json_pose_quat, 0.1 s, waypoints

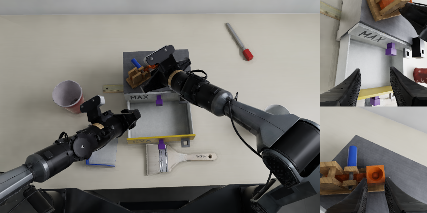R 389 -15 162, 63 40 -66, 55 -83 2, 26. L 238 64 151, 55 -49 -67, 11 -75 65, 44. Camera -3 -2 848, 36 -3 -93, -3 -100 2
{"right": {"position": [0.389, -0.015, 0.162], "rotation": [0.109, -0.871, -0.267, -0.398], "gripper": 0.026}, "left": {"position": [0.238, 0.064, 0.151], "rotation": [0.317, 0.901, 0.151, 0.254], "gripper": 0.044}}

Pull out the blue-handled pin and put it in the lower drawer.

{"right": {"position": [0.389, -0.014, 0.163], "rotation": [0.111, -0.871, -0.266, -0.398], "gripper": 0.012}, "left": {"position": [0.285, 0.077, 0.171], "rotation": [0.319, 0.902, 0.225, 0.185], "gripper": 0.043}}
